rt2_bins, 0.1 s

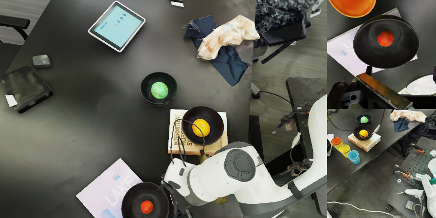R 748 335 193, 44 19 -88, -38 92 0, 89. Camera 749 396 976, 3 -44 -90, -100 -7 0

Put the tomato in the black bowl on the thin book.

0 128 128 128 128 128 128 1
